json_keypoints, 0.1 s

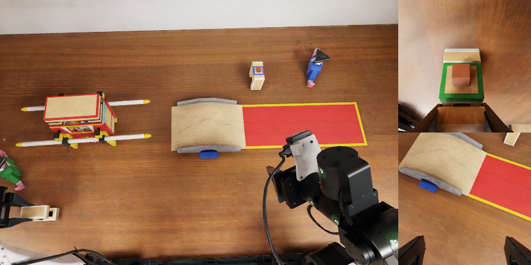R 215 -157 207, 62 26 -74, 38 -92 -1, 65. L 150 453 59, 0 -50 -86, 100 3 -1, 31. Camera 66 30 793, 36 -1 -93, -3 -100 0
{"right": {"points": [140.8, -189.0, 296.1, 198.5, -118.1, 207.4, 231.3, -196.8, 206.9]}, "left": {"points": [149.5, 513.4, 162.6, 175.0, 453.8, 58.5, 124.5, 452.5, 59.1]}}

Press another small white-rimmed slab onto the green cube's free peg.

{"right": {"points": [140.8, -188.9, 296.0, 198.5, -117.9, 207.4, 231.5, -196.9, 206.9]}, "left": {"points": [149.1, 512.6, 157.0, 180.6, 452.5, 53.1, 117.0, 450.8, 54.2]}}
